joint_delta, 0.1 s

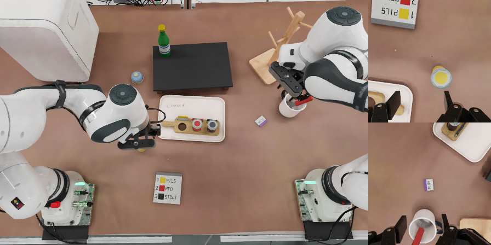R joints 33 -31 -1 -151 -1 120 -90, 307 -335 262, 0 0 -100, 83 56 0, 58. L joints -47 -12 -15 -158 -7 145 121, 186 194 129, -2 3 -100, -7 100 3, 68. Camera -96 26 1037, 35 1 -94, -1 -100 -2

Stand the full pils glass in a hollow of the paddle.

L489470510453487533532499
